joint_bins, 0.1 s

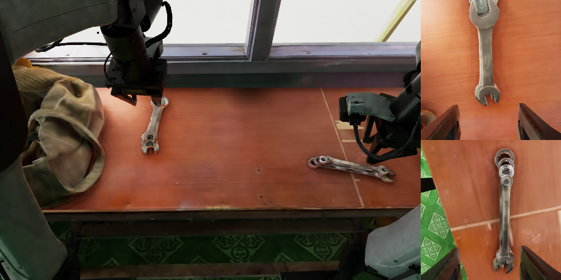R joints -26 89 67 -73 -8 -102, 230 -313 105, -2 18 -98, 97 -23 -6, 48. L joints -18 102 85 -63 -1 -12, 351 119 120, 17 -4 -99, -11 -99 2, 47. Camera -84 11 554, 60 -4 -80, -4 -100 2

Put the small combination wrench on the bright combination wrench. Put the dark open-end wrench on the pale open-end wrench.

127 128 130 125 127 127 126 128 128 128 128 128 128 125
